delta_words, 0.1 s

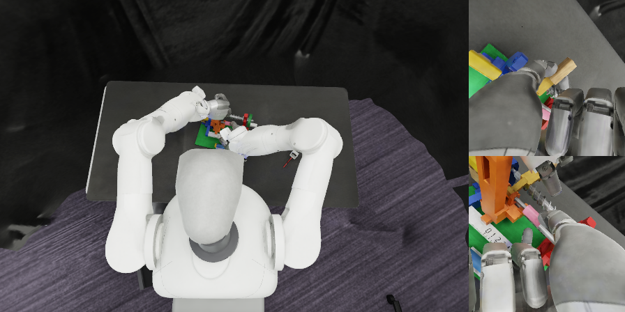R -1 1152 491, -36 35 86, 11 -90 41, 21, tips -38 -84 195, -35 -110 194, -17 -77 100, 3 -78 93, 23 -84 83. L -38 1137 584, 15 69 71, 98 -1 -19, 12, tips -41 84 194, -40 105 194, -20 75 101, 1 77 96, 18 80 85. Camera 1240, 1 95 30, 100 -1 0

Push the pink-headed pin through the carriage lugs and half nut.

R right 1 up 1 near 2 tipaway 0 open 2t500499500i500501500 L right 0 tipaway 0 close 12t500499500i500499500r500500500l500500500
